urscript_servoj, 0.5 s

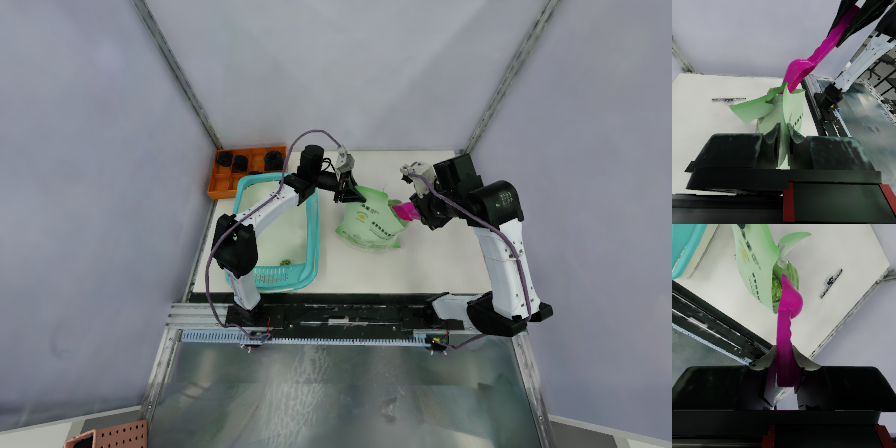R joints 25 75 112 -93 0 -19, 204 -228 354, 51 23 -83, 63 -76 18, 20. L joints -31 106 88 -2 68 10, 322 -65 278, -17 -98 -13, -98 15 17, 11. Camera -162 -7 970, 49 3 -87, 2 -100 -3
servoj([0.4314, 1.3089, 1.9482, -1.6259, 0.0062, -0.3254]) # right
rq_move(196) # right
servoj([-0.5386, 1.8449, 1.5276, -0.0390, 1.1859, 0.1666]) # left
rq_move(224) # left

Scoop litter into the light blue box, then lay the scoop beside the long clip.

servoj([0.3111, 1.5312, 1.9952, -1.6379, -0.1855, -0.4131]) # right
rq_move(255) # right
servoj([-0.5482, 1.8542, 1.5440, -0.0487, 1.1422, 0.2037]) # left
rq_move(254) # left
